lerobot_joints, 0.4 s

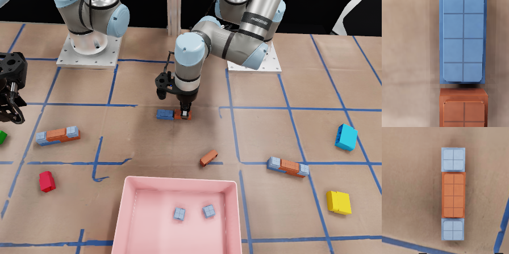R joints 68 -91 116 -115 -90 234, 468 -420 181, 0 0 -100, 97 24 0, 50. L joints -116 -106 -124 -39 90 69, 364 49 30, 0 0 -100, -100 8 0, 32. Camera 812 19 714, -49 6 -87, 2 100 6
{"right_j1.pos": 67.9, "right_j2.pos": -91.2, "right_j3.pos": 116.0, "right_j4.pos": -115.4, "right_j5.pos": -89.9, "right_j6.pos": 234.0, "right_grip.pos": 57, "left_j1.pos": -116.0, "left_j2.pos": -106.2, "left_j3.pos": -124.1, "left_j4.pos": -39.2, "left_j5.pos": 90.3, "left_j6.pos": 68.7, "left_grip.pos": 36}

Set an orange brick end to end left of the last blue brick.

{"right_j1.pos": 67.9, "right_j2.pos": -91.2, "right_j3.pos": 116.0, "right_j4.pos": -115.4, "right_j5.pos": -89.9, "right_j6.pos": 234.0, "right_grip.pos": 57, "left_j1.pos": -116.3, "left_j2.pos": -107.2, "left_j3.pos": -124.3, "left_j4.pos": -38.1, "left_j5.pos": 90.3, "left_j6.pos": 68.6, "left_grip.pos": 0}
